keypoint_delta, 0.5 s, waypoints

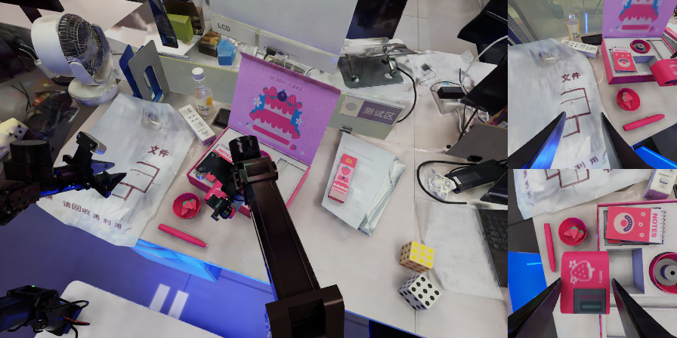R -77 620 303, -42 87 25, 54 2 84, 67. L -364 585 357, 47 64 60, 79 0 -61, 47. Camera 756, 0 85 52, 100 0 0

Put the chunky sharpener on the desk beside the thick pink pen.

R469532449509501527509497501 L500500500503501497496501503
